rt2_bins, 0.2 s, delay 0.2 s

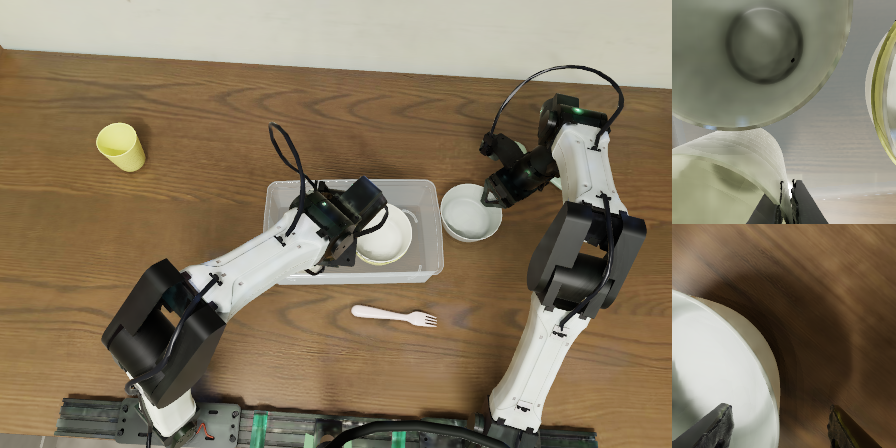R 449 -294 49, -1 28 -96, 63 -74 -23, 46. L 305 31 78, 24 6 -97, -3 -100 -7, 6. Camera 23 6 907, 37 1 -93, 6 -100 2

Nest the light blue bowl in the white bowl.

0 128 128 129 129 127 128 255 135 121 148 118 117 128 188
